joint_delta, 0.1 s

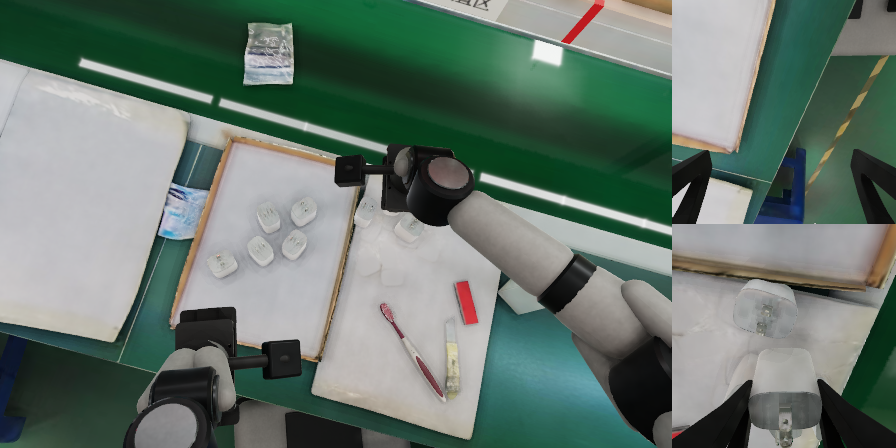R joints -53 19 -59 -71 -17 48 -70, 537 -111 94, 1 0 -100, 99 -16 1, 40. L joints -53 73 -75 -141 -7 57 -57, 302 179 148, 0 0 -100, -100 1 0, 89. Camera 304 88 796, 26 -13 -96, -10 -99 11

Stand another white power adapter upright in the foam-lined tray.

R461534482450509465466460
